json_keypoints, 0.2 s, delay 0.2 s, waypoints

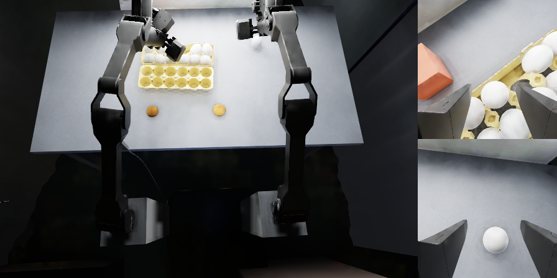R 637 -226 94, 63 7 -78, 12 -99 0, 59. L 605 91 84, 50 -38 -78, -67 -74 -7, 47. Camera -10 -16 841, 30 -2 -95, -5 -100 0
{"right": {"points": [561.4, -234.9, 186.6, 631.8, -187.0, 93.4, 641.4, -265.1, 93.7]}, "left": {"points": [544.7, 136.1, 177.8, 582.5, 66.0, 82.0, 627.2, 115.0, 86.9]}}

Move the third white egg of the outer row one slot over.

{"right": {"points": [561.1, -234.5, 186.3, 631.8, -187.2, 93.0, 641.1, -265.0, 93.5]}, "left": {"points": [544.6, 133.9, 150.8, 581.5, 63.3, 55.0, 627.1, 112.8, 59.9]}}
